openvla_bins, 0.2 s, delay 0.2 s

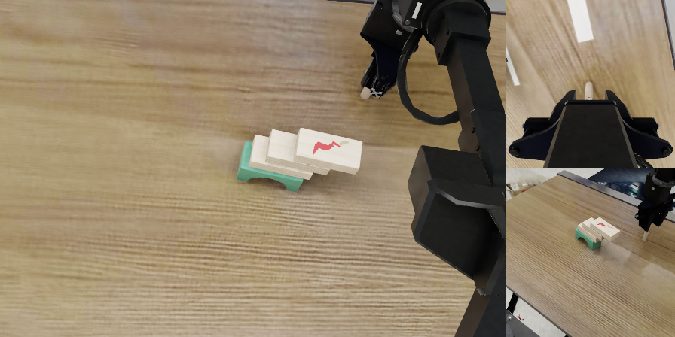R 123 -96 811, -17 39 91, 36 -83 42, 31. Camera 729, 16 -40 -90

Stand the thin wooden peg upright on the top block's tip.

128 129 130 126 128 128 0
